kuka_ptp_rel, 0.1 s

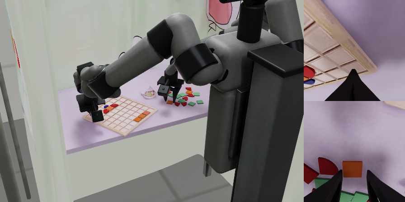R joints -56 19 -75 -65 -24 0 -61, 489 -70 12, 0 0 -100, 75 66 0, 34. L joints -36 37 -37 -71 -115 -53 -12, 539 274 18, 36 -3 -93, 9 100 0, 0. Camera -724 656 867, 76 -40 -52, -46 -89 0

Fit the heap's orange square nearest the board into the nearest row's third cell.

R: PTP_REL {A1 -0.06, A2 0.10, A3 -0.09, A4 -0.23, A5 0.12, A6 0.28, A7 0.00}
R: GRIP(18.9)
L: PTP_REL {A1 0.05, A2 0.20, A3 -0.03, A4 -0.14, A5 0.05, A6 0.04, A7 0.06}
